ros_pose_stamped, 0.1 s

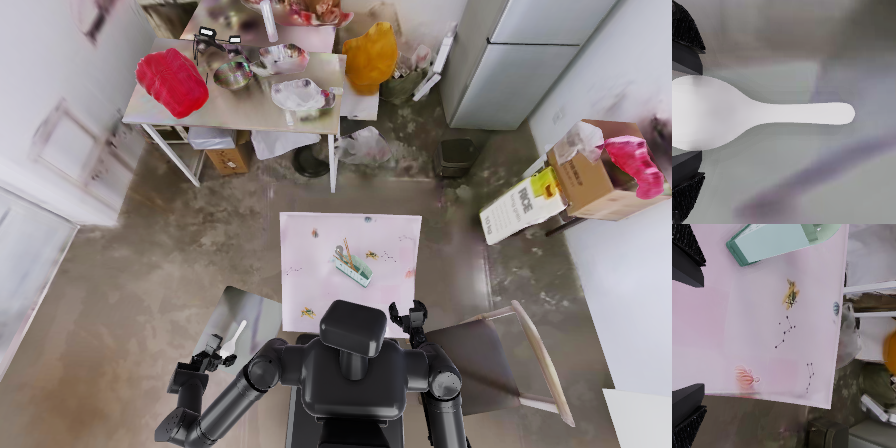R 264 -242 605, 81 9 -59, 14 -99 4, 82. L 22 576 443, 28 -13 -95, -40 -91 1, 67. Camera 30 36 1889, 43 3 -90, 4 -100 -1
right_pose: {position: {x: 0.2644, y: -0.2416, z: 0.6053}, orientation: {x: -0.887, y: -0.072, z: -0.455, w: 0.013}}
right_gripper: {position: 0.0824}
left_pose: {position: {x: 0.0219, y: 0.5765, z: 0.4430}, orientation: {x: 0.966, y: -0.203, z: 0.153, w: 0.037}}
left_gripper: {position: 0.0666}

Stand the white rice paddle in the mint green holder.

left_pose: {position: {x: 0.0434, y: 0.5495, z: 0.4809}, orientation: {x: 0.976, y: -0.154, z: 0.134, w: 0.068}}
left_gripper: {position: 0.0493}
